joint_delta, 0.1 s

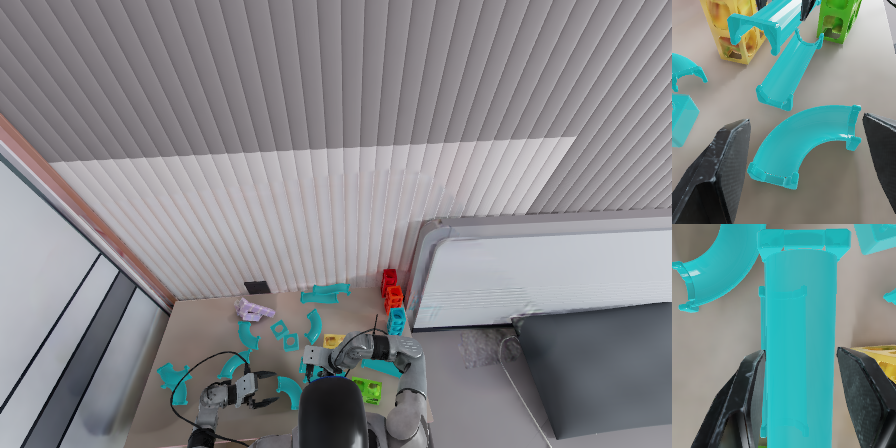R joints -70 -30 56 -18 88 73 -19, 219 41 91, 12 47 -88, 97 -23 1, 38. L joints 11 68 -4 7 -44 -24 -77, 182 182 93, 16 -91 -39, -99 -16 -2, 59. Camera -47 -11 1051, 66 -4 -75, -10 -99 -3

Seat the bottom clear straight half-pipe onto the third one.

R497512519512507498492462 L509491504520484487484501
